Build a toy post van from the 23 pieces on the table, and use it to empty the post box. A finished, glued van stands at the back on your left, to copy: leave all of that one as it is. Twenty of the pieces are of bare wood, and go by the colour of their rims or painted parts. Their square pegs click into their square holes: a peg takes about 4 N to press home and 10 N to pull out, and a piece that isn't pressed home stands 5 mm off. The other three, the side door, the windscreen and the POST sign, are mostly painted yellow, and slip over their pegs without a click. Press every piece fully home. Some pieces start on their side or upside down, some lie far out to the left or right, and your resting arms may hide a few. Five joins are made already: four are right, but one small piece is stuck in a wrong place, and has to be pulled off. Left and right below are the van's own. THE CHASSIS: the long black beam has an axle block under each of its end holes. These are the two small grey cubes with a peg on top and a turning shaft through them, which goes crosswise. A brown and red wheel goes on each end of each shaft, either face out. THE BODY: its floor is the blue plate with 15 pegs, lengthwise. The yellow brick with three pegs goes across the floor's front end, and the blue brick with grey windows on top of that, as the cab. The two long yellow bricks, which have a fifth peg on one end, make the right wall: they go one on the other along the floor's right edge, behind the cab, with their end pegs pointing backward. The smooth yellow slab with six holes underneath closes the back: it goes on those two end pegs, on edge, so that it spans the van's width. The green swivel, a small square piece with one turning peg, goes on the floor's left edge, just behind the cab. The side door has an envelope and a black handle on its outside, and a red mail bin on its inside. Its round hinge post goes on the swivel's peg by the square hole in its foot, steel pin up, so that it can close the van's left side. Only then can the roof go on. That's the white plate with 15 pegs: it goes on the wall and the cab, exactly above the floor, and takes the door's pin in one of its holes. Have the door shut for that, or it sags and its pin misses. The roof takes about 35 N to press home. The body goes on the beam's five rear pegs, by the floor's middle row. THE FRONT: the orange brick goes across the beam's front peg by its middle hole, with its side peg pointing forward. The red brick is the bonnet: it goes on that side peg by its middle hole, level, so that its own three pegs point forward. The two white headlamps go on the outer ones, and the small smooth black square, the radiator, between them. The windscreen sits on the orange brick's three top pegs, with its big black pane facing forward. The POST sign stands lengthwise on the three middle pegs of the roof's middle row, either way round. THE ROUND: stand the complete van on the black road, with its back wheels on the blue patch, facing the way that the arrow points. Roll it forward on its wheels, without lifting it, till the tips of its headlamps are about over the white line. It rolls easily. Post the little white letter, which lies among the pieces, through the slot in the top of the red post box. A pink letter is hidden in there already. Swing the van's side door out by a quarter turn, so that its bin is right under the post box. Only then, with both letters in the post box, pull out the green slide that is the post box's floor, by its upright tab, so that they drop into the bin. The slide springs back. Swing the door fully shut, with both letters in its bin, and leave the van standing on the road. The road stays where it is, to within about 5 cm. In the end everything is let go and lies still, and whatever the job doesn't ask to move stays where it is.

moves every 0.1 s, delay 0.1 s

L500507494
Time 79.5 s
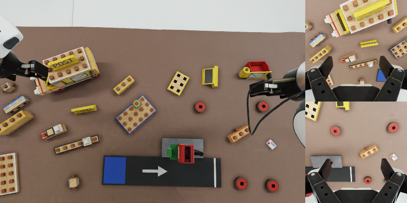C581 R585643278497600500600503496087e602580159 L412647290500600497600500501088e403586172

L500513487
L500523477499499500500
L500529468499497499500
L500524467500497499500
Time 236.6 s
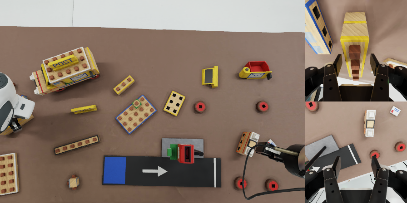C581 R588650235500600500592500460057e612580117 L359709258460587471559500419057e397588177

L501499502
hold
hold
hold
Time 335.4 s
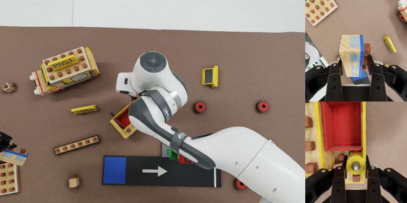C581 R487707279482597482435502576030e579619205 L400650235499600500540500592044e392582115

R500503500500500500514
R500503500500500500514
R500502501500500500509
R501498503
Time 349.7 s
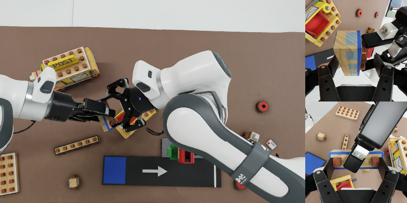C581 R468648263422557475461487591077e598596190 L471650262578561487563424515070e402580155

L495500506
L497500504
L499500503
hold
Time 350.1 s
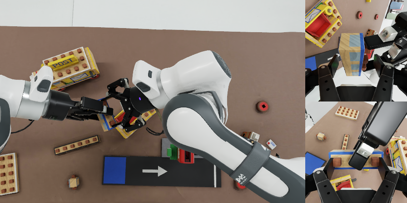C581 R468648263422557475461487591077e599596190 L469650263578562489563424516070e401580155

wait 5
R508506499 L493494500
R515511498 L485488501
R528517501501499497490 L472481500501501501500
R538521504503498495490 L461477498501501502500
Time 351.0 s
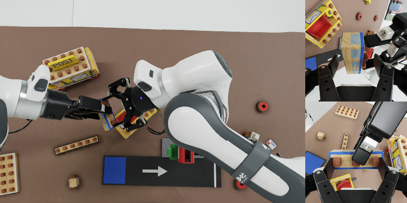C581 R471650264422557475461487591077e600596190 L467648264579561491562423516070e400580154

R539519503503498494490 L460479496501502504500
R541515508505496490490 L456486489502503509500
R541511513506494486490 L455493484503505514500
R539506517507493484490 L455497480503505516500
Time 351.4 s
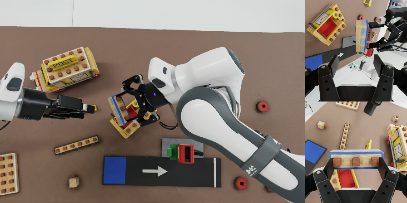C581 R482655269427564476459486590077e602595190 L455644263575566492566426513070e397579150

R535510519507493482490 L455500477503505519500
R531518520507493481490 L453503474504505521500
R521520515505494484490 L463504477503504517500
R514529511505493484490 L464504476503505518500
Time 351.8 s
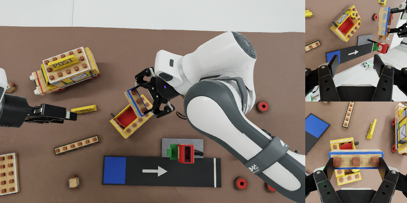C581 R493658275441578479450486586077e600596190 L442643258562578493578438506070e393579144

R511538510505493483490 L462507476504505520500
R507535508503494486490 L468507480503504518500
R505540507502494485490 L468506480503504518500
R506544507502493484490 L465506479504504520500
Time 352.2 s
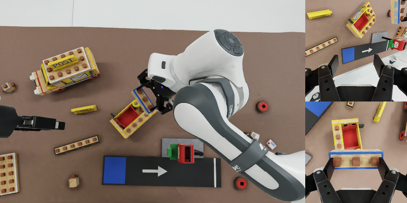C581 R496666277454587481444488582077e597598192 L434645253550586494587450500070e391579138

R505541507502494485490 L467506481503504519500
R503544506502494486490 L466505480504504519500
R503547506502494486490 L463506480504504519500
R504546505501494487490 L463506480503503519500
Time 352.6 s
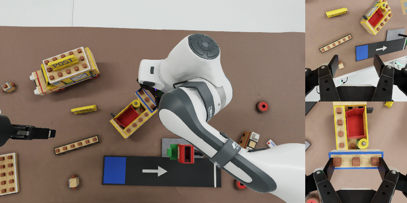C581 R498678279468593483437493578077e592601195 L426646249534594496594466493070e389579132

R502542503500496490490 L459506478503503520500
R500536502499497493490 L457506477503503520500
R500530502499498495490 L457506477503503519500
R500521502500499496490 L468503481502502514500
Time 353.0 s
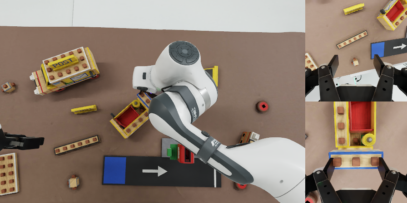C581 R499689279478596483433498574077e589605198 L415648244517598498598483488070e388580126

R499516502 L471502483501501511500
R498513502 L473502485500501509500
R497512502 L473503486500501509500
R497512502 L475502487500501508500
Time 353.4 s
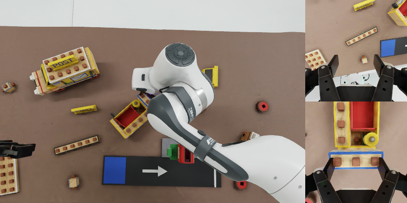C581 R499692279479596483433499574077e588607199 L408649240509600500599491486070e387581120

R498513501 L477501488500501507500
R498513501 L479500489500501507500
R498513501 L479500490500502507500
R498513501 L480500490500502507500
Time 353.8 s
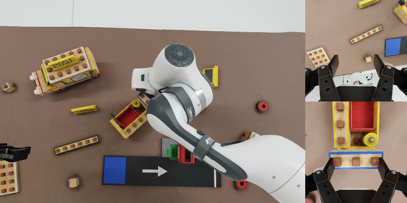C581 R499692279479596483433499574077e588607199 L405650238507600501599494486070e386582118

R498513501 L480500490499502507500
R499513500 L482499491499502506500
R499512500 L484498493499502505500
R499511500 L486498493499502505500
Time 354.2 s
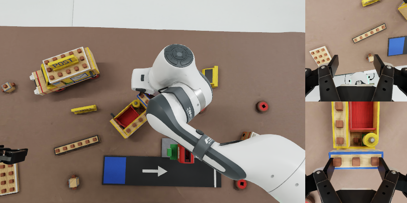C581 R499693279479596482433499574077e588607199 L403651237505600501599495486070e386582117

R499510500 L487498494499502505500
R499510500 L487498494499502505500
R499509500 L487497494499502505500
R499506500 L490497495499502504500
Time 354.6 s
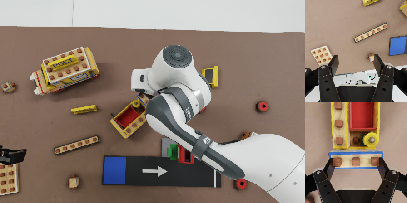C581 R499695279480597483433499574077e588608200 L402651236503600500599497486070e386582116

R500503500 L494498497
L497498499
R501498501
R501498501
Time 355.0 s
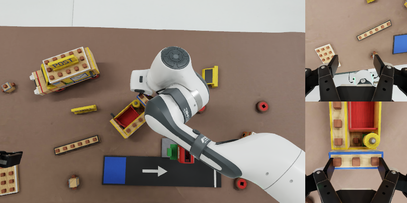C581 R498696279481597483433500574077e587608200 L400650235500600500599500484070e387582115

R501498501
R501498501
R501498501
R501498500
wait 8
R500501499
R499503498500501500490
R499504498
R499504498
R499505498
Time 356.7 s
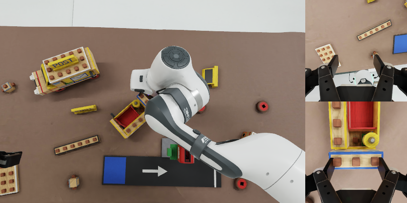C581 R498696279481597483433500574077e587608200 L400650235500600500599500484070e387582116

R499505498
R499505498
R499505498
R499506498
R499506499
R499504499
R499503500
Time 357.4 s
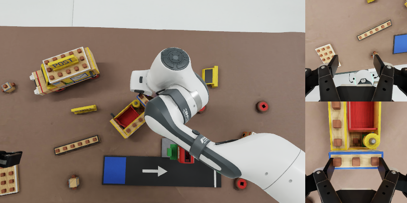C581 R498697279481597483433500575077e587608200 L400650235500600500599500484070e387582116

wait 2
R499502500
R499502500
R499502499
R499502500
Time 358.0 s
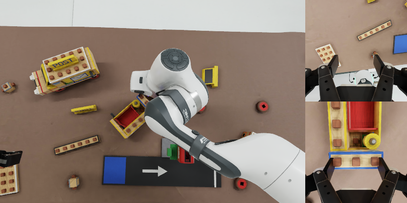C581 R498698279480597483434500575077e587608200 L400650235500600500599500484070e387582116

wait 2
R499502500
R499502500
R499502500
R499502500
R499502500
R499502500
R499503500
R499503500
R499503500
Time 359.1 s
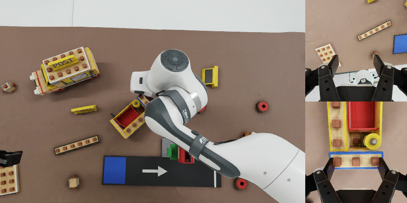C581 R498699279481597483434500575077e587609200 L400650235500600500599500484070e387582116

R499503500
R499502500
hold
hold
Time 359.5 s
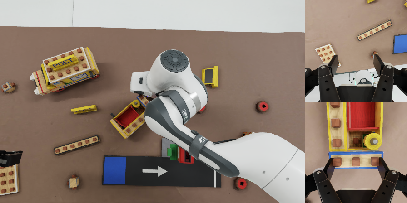C581 R498700279481597483434500575077e587609200 L400650235500600500599500484070e387582116

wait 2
R499502500
R499505499
R500507499499500500490
R500510499
R500512499
R501515499
R501518498
R501520498498500500490
R502523498
R502525498
R502528497
R502530497497500500490
R503532497497500499490
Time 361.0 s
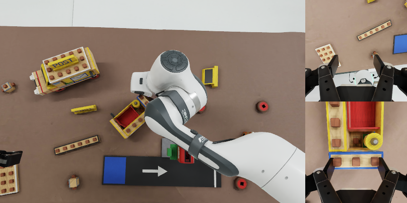C581 R498701279481597483434500575077e587609201 L400650235500600500599500484070e387582116

R503533496497499499490
R503534496497499499490
R503536496496499499490
R504539496496499499490
R504542496496499499490
R504545495496499499490
R504547495495499499490
R504547495495499499490
R504547495495499499490
R504547495495499499490
R504547495495499499490
R504547495495499499490
R504547495495499499490
R504547495495499499490
R504547495495499499490
R504543496496499499490
R504539496496499499490
R503535496497499499490
R503531497497499499490
R502527497
R502523498498500500490
R502519498
R501516499
R501512499
R501508500499500500490
R501508500499500500514
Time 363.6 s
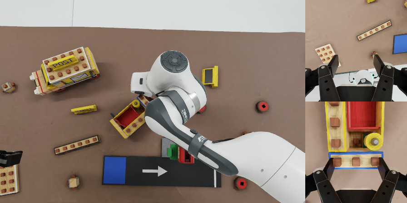C581 R498702279480597483434500575077e587609201 L400650235500600500599500484070e387582116

R501508500499500500510
R501508500499500500510
R501507500499500500507
R501505500
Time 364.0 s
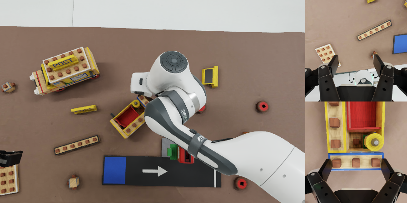C581 R498702278480596483434500575087e587610201 L400650235500600500599500484070e387582116

R501504500
R501504500
R501504500
R501504500
R501504500
R501504500
R501504500
R501504500
R501504500
R501504500
R501504500
R501504500
R501504500
R501504500
R503493502 L494508497500498500515
R505483504 L488514494500497499515
R512470502 L482522491501491499514
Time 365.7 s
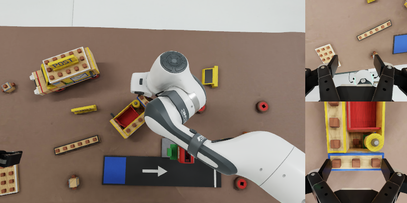C581 R498702279480597483434500575087e587609201 L399651235501600499599499485083e387582115

R519458500 L477527489501486498500
R522455496499500499500 L478525491502484499500
R530454488499502499500 L481523492503483499500
R534456479499503499500 L484520493503482499500
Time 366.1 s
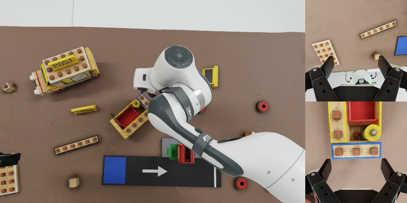C581 R502696281481597484435500576087e589607199 L393657232503600498600497495084e386583114

R540459472499504499500 L485519494503482499500
R534469471498502499500 L489515496502486499500
R537472468499503498500 L489514496502485499500
R538474466499504497500 L489514497502484499500
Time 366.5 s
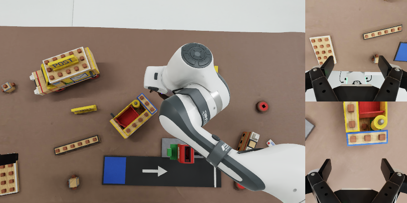C581 R510687279482597486439500579087e593599193 L389661230505600499599495509084e387584111

R542474465499505497500 L488516496502482499500
R534477470500503498500 L490513497502486499500
R535477469501504497500 L490513497502485499500
R536477468501505497500 L490513497502484499500
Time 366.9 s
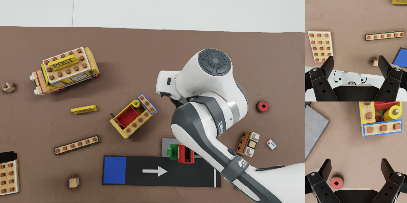C581 R520682273484598486443502582087e596592184 L386665229506600499597494522084e388584110

R540477466501506497500 L488515496502482498500
R533481471501505498500 L491512497502485499500
R536480470501505497500 L490512496502485499500
R537480469502505497500 L490512496501484499500
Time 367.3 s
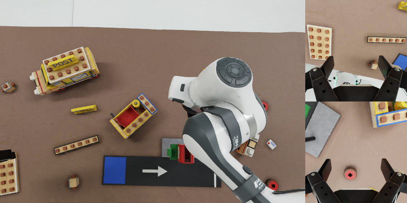C581 R530677268487598488449503586087e597586174 L384668228508600499593493535084e389584109

R541479467502506497500 L489514496501482499500
R535482471502505497500 L491511497502485499500
R537481470502505497500 L490512498502485499500
R538480468502506497500 L490512497501484499500
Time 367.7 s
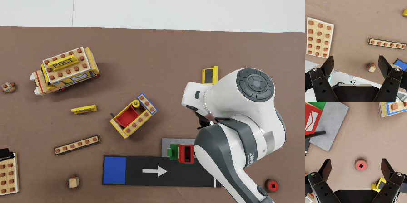C581 R539673263490599491455503589087e597581163 L381671226510600500588492547084e390584109

R542479466501507497500 L488514496501482498500
R535482470501505497500 L490511497501485499500
R536481468501505497500 L490512498501485499500
R536481467501505497500 L490512498500484499500
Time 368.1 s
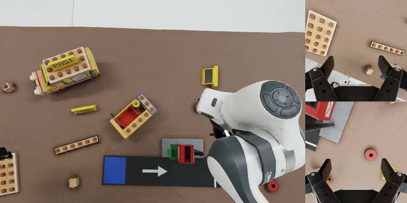C581 R550668258493600494463503593087e595578150 L379674225512599500580490559084e391584108

R541480465501506498500 L489514497500482499500
R533483470501505499500 L490512498500485499500
R533483468501505499500 L489513498500485499500
R534483467501505498500 L488514499500484499500
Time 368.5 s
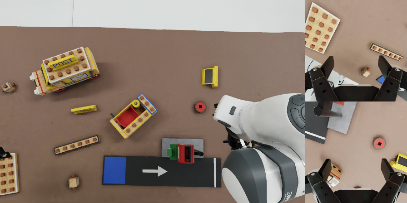C581 R560663253496600497469502595087e593578140 L377676223514599501571489569084e392584108

R538481465501505498500 L486515499499482499500
R530484470501504499500 L488513499499485500500
R531483469501504499500 L488514499499485500500
R533483467501504499500 L487516500499484500500
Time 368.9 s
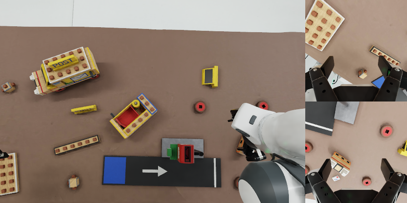C581 R570659248499600498475501597087e592578131 L374679222516599502561488578084e393584108

R537482465501504500500 L486518499498482499500
R529486470 L487516500498485499500
R530485469501501500500 L485517500498484499500
R531484468501501500500 L483519500497482499500
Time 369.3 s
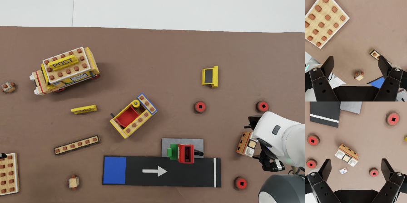C581 R580654242500600500480500598087e591580123 L372681221518598504550488586084e394584108

R532484468 L483520500497481499500
R523488474 L480524499495478499500
R514493479 L478527498495476498500
R505498484 L476530497494474498500
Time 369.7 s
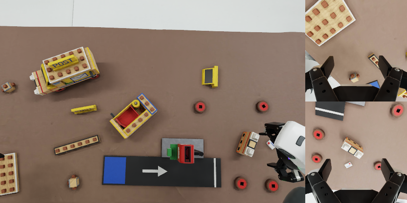C581 R588650238499600501481499598087e590581117 L369685219520598504533489594084e395583109

R502500486 L475532496494473498500
R502500487 L474534495493472498500
R502499487 L473536494493472497500
R501498489 L473539494493473497500
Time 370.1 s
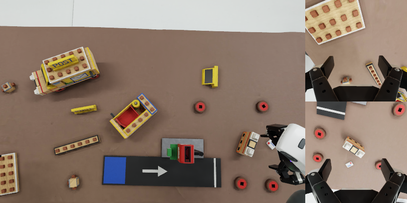C581 R588651236500600500481500598087e590581116 L364692217524597505508493599084e395582114

R500498492 L474540494493476498500
R498499495 L477537495494479499500
R498500498 L482533496495485500500
R498501500 L486529498496490501500
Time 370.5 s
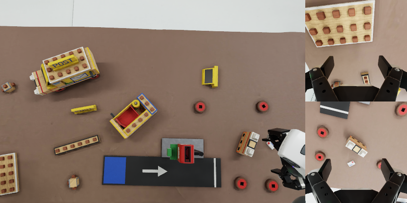C581 R589650234500600501480500598087e589582114 L359700216526596506490496599084e395580119

R499501502 L489526499496493501500
R499500502 L491523499497494501500
R499500502 L491520499497495502500
R499500502 L492519500498496502500
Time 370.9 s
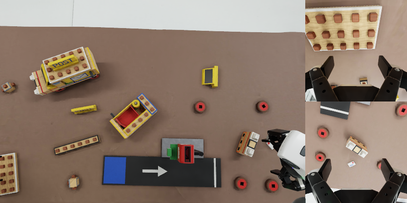C581 R588650234500600501480499598087e588583113 L358705215527596505485498599084e394579124

R499500502 L494518500498496502500
R499500502 L495518500498497502500
R499500502 L495519500498497501500
R499500502 L495516501498498501500
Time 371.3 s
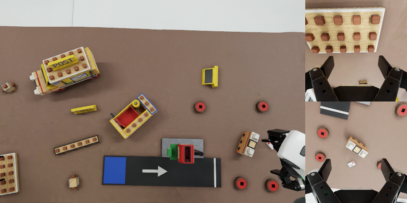C581 R588650234500600501480499598087e588583113 L358708215526596505484499599084e393579126

R499500502 L494514501
R499500502 L494512502
R499500502 L494510502
R499500502 L494510502
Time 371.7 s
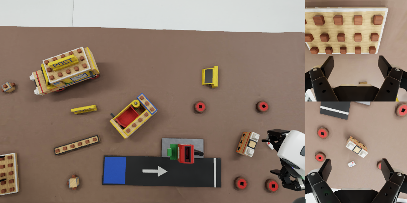C581 R588650234500600501480499598087e588583113 L359709215527596505483500599084e393579127

R499500502 L493509502
R499499502 L494509501
R499499502 L496507501
L497503501
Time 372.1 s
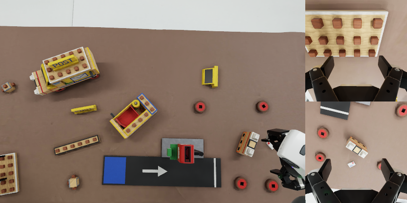C581 R588650234500600500480500598087e588582114 L357711215526597505482500598084e393579129

L498500501
L499497502
L499497501
L500498500
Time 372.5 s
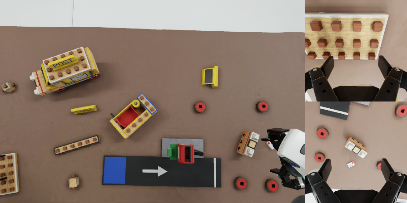C581 R588650234500600500480500598087e589582114 L357712215525597504482501598084e393579131

L501498499
L501499499
L501499499
L501499499
L501499499
L501499499
L501499499
L501499499
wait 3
L501501500
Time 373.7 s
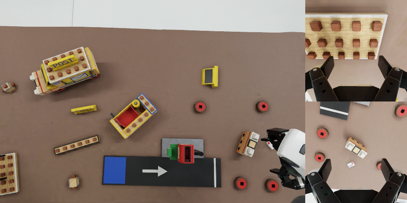C581 R588650234500600500480500598087e589582114 L357712215525597504483501598084e393579131

L502503500
L503506500
L503510500
L503510500
L503513500
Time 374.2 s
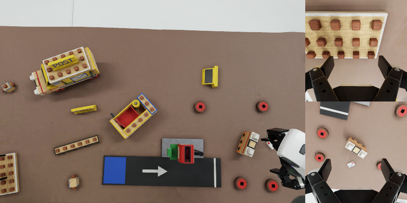C581 R588650234500600500480500598087e589582114 L357712215526596504482500598084e392579131

L502515500
L501516500
L501516501
L501516501
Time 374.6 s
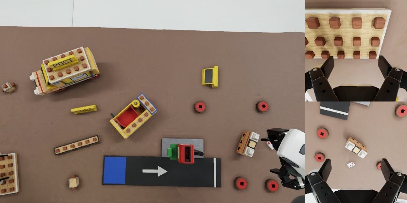C581 R588650234500600500480500598087e589582114 L358713215527596504483501598084e392579132

L500514501
L499512501
L498510500
L498509500
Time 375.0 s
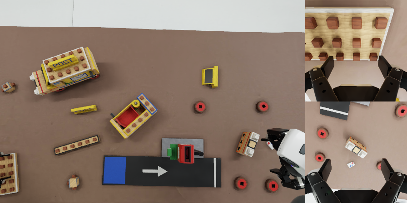C581 R588650234500600500480500598087e589582114 L359715215527596504483501598084e392579134

L498508500
L499508501
L499507500
L500505500
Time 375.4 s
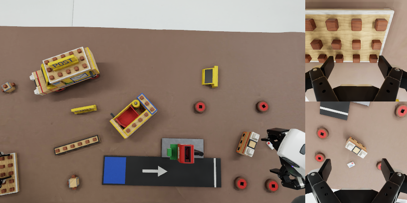C581 R588650234500600500480500598087e589582114 L359716216526596504482500598084e392579134

L500503500
hold
hold
hold
